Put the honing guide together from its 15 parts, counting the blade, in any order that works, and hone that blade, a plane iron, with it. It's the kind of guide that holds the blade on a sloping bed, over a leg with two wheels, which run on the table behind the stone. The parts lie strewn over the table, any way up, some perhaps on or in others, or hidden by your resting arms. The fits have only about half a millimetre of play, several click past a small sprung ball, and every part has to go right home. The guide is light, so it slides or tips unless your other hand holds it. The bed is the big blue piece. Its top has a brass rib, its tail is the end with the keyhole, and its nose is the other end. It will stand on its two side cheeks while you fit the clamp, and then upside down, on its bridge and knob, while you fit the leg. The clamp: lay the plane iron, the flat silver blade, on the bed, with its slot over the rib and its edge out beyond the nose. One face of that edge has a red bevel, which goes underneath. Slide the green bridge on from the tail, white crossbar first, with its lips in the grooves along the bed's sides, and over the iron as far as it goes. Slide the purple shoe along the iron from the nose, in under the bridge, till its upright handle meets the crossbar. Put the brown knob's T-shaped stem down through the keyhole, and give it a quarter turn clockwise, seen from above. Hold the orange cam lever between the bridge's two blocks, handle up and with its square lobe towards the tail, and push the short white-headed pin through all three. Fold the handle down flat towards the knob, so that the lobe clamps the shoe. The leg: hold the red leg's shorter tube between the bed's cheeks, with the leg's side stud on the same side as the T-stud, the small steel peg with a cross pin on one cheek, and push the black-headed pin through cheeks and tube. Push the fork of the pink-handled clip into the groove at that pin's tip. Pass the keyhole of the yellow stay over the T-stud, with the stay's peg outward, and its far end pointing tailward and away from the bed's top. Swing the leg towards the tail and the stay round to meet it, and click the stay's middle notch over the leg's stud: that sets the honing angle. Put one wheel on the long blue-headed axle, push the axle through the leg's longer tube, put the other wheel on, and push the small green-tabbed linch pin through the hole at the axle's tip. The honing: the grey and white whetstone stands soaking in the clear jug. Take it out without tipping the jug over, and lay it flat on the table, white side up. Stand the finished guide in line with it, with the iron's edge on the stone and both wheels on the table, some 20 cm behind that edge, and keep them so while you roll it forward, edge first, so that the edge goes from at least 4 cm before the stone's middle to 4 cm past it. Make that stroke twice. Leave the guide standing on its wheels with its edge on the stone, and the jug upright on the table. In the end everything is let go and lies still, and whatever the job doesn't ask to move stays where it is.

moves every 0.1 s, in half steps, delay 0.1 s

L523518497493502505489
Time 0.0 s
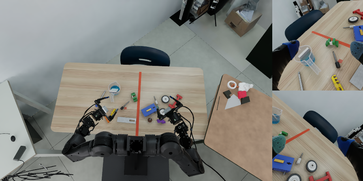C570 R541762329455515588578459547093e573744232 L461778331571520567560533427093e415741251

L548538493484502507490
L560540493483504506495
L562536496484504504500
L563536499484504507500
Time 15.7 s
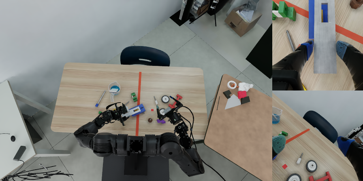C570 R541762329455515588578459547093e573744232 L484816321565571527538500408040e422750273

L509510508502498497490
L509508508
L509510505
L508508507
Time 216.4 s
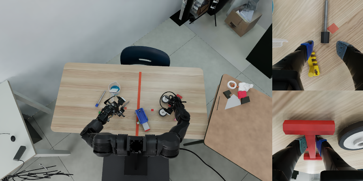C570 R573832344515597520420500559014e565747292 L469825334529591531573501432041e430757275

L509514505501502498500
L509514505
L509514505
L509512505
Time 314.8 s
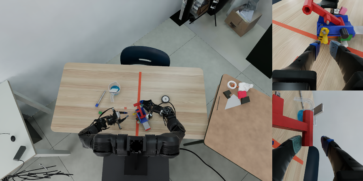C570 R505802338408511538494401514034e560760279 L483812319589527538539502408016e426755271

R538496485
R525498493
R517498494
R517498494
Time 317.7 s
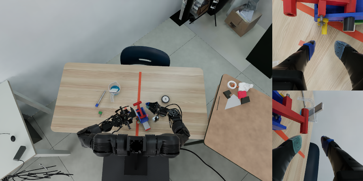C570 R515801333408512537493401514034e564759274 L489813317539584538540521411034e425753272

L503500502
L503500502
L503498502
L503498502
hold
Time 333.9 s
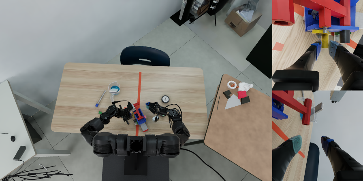C570 R515801333408512537493401514034e564759274 L490818315556583499540472412012e429754278

L484500488496496502490
L484500491e484486500
L483502490498496503490e484486500
L480500491500496504490
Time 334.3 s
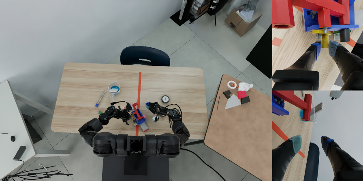C570 R515801333408512537493401514034e564759274 L488818314555583499542471414012e427753278

L484498491
L488502493
L492504493
L494504494
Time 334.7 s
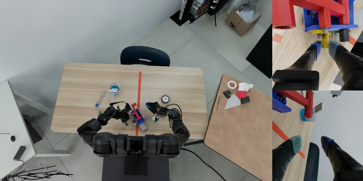C570 R515801333408512537493401514034e564759274 L487817313554584500544472414012e426752277

L494504494
L494504494
L494502494
L498502496
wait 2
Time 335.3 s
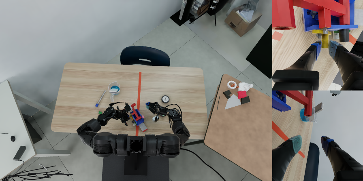C570 R515801333408512537493401514034e564759274 L486817313554584500544472415012e425752277

hold
hold
L498504499
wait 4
L501500498509500505490
L501502498516500509490
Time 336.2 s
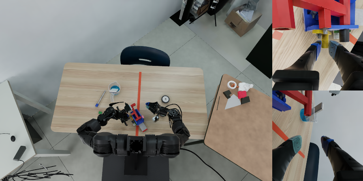C570 R515801333408512537493401514034e564759274 L485818313553585502545473415012e425752277

L503502495517502510490
L501502494518502513490
L501500494509502508490
L502500492
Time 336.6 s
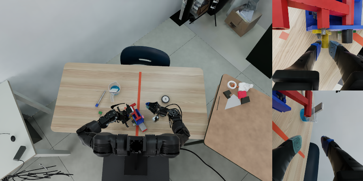C570 R515801333408512537493401514034e564759274 L486818314547588512546488412012e425752275

L499500495
L499500495
L499502495
L498502496
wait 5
L495500497500498500490
L490500494499496502490
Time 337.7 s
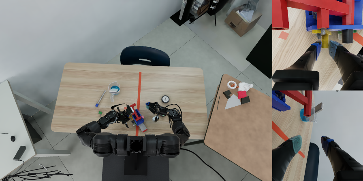C570 R515801333408512537493401514034e564759274 L486818313546588512546488412012e424752275

L489500496
L490498497498496503490
L489498496498494503490
L490500497
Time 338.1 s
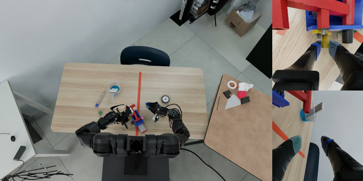C570 R515801333408512537493401514034e564759274 L484818311545588512548487413012e423751274

L489500496500496504490
L486498496500496504490
L489498498
L492500502
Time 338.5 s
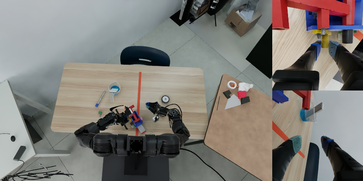C570 R515801333408512537493401514034e564759274 L483818310543589511549487414012e422750273

L495500504
L497500505
L497500505
L497500505
hold
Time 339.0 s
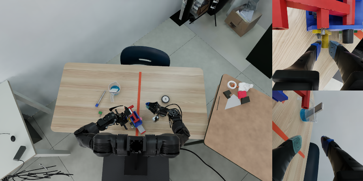C570 R515801333408512537493401514034e564759274 L482818309543590511550487414012e422750273

hold
hold
hold
L500500500
L501502498
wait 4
L502498501487500490490
L501498503477500480490
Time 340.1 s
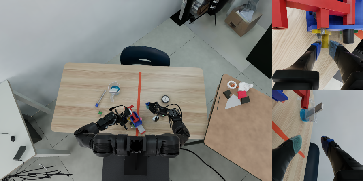C570 R515801333408512537493401514034e564759274 L482818309544589510550485415012e422750273

L498498508486500488490
L497498510
L503496506
L504496505
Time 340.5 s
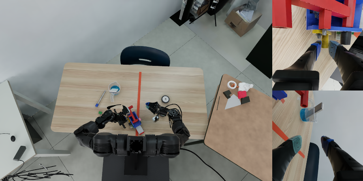C570 R515801333408512537493401514034e564759274 L480819309549587503549475417012e422750274

L504496505
L504496505
L503496502
L504498500
L503498499
